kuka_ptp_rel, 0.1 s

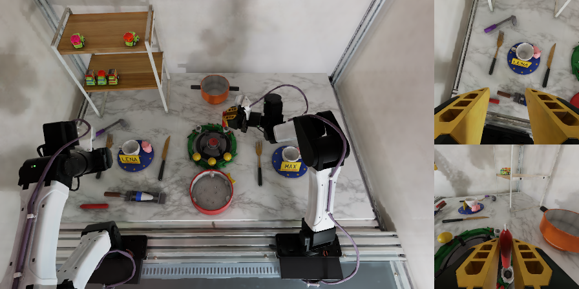R joints 14 125 63 41 -59 -18, 447 -53 107, 28 94 -18, 96 -29 0, 15. L joints 10 50 52 -59 -2 -1, 222 343 197, 53 10 -84, 18 -98 -1, 49. Camera -109 -6 850, 50 -1 -86, -1 -100 1

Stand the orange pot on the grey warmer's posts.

R: PTP_REL {A1 -0.31, A2 0.10, A3 -0.26, A4 0.11, A5 -0.29, A6 -0.22}
R: GRIP(9.3)
L: GRIP(49.8)
